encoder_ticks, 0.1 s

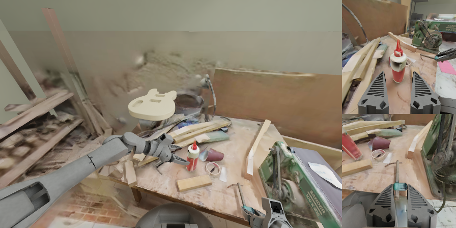R joints -131 -14 13 -140 33 -42 -18, 130 -337 51, 60 -12 -79, -19 -98 0, 48. L joints 51 42 42 -102 -24 27 -37, 364 -48 146, 26 -78 -57, -95 -32 0, 99. Base. Camera -111 25 740, 84 0 -55, 0 -100 0
563,1888,2198,450,2421,1572,1842,48,2623,2530,2530,893,1776,2353,1626,99,0,0,2048

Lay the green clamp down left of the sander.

566,1888,2197,456,2421,1572,1844,32,2623,2530,2530,893,1776,2353,1626,100,0,0,2048
